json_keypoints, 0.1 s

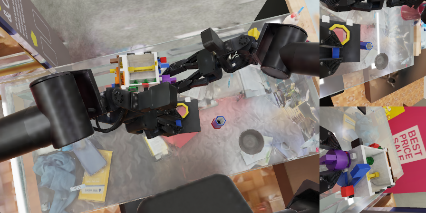R 416 -63 50, -1 88 -48, 96 -12 -24, 39. L 274 -48 156, -19 -60 -78, -98 17 11, 20. Camera 167 23 961, 20 -5 -98, -24 -97 0
{"right": {"points": [417.7, -168.3, 107.7, 388.1, -59.6, 56.9, 444.5, -66.8, 42.5]}, "left": {"points": [296.7, 24.5, 248.7, 254.0, -44.2, 157.9, 293.1, -50.9, 153.4]}}

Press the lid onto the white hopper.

{"right": {"points": [417.5, -168.3, 107.7, 406.8, -62.0, 52.1, 426.0, -64.5, 47.3]}, "left": {"points": [331.1, 37.2, 263.2, 296.6, -33.7, 172.2, 316.1, -37.1, 169.6]}}
